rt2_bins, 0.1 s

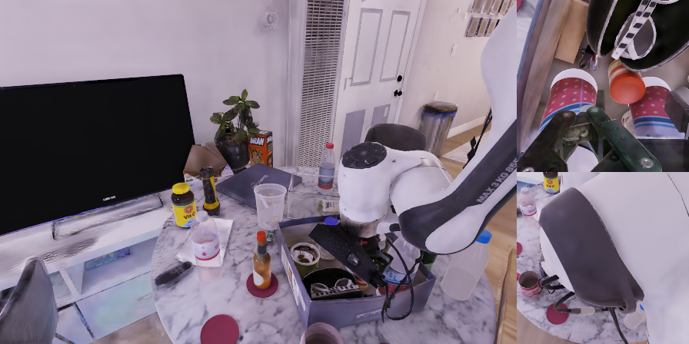R 423 124 105, -1 -28 -96, 98 -18 4, 61. Camera 280 617 600, 63 -63 -46, -71 -70 -2

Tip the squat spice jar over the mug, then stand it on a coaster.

0 128 125 121 124 130 129 80
